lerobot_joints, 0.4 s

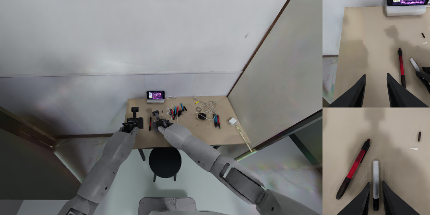R joints -27 -11 55 67 -49 -39 -23, 621 86 18, 51 26 -82, 43 -90 -2, 22. L joints 3 24 -21 -94 44 42 -28, 608 220 97, 68 -1 -74, -1 -100 0, 36. Torso joints -165. Base. Head 0 53. Camera 162 62 841, 60 -1 -80, 0 -100 1
{"right_j1.pos": -26.9, "right_j2.pos": -10.7, "right_j3.pos": 55.4, "right_j4.pos": 67.4, "right_j5.pos": -48.7, "right_j6.pos": -38.6, "right_j7.pos": -23.2, "right_grip.pos": 25, "left_j1.pos": 3.3, "left_j2.pos": 24.3, "left_j3.pos": -20.9, "left_j4.pos": -94.3, "left_j5.pos": 44.0, "left_j6.pos": 42.3, "left_j7.pos": -27.8, "left_grip.pos": 40, "t1.pos": -164.6, "forward.pos": 0.0, "left.pos": 0.0, "turn_left.pos": 0.0, "pan.pos": 0.0, "tilt.pos": 53.0}

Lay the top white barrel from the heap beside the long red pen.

{"right_j1.pos": -26.9, "right_j2.pos": -10.9, "right_j3.pos": 55.4, "right_j4.pos": 67.4, "right_j5.pos": -48.7, "right_j6.pos": -38.6, "right_j7.pos": -23.2, "right_grip.pos": 28, "left_j1.pos": 3.3, "left_j2.pos": 24.3, "left_j3.pos": -20.9, "left_j4.pos": -94.3, "left_j5.pos": 44.0, "left_j6.pos": 42.3, "left_j7.pos": -27.8, "left_grip.pos": 41, "t1.pos": -164.6, "forward.pos": 0.0, "left.pos": 0.0, "turn_left.pos": 0.0, "pan.pos": 0.0, "tilt.pos": 53.0}
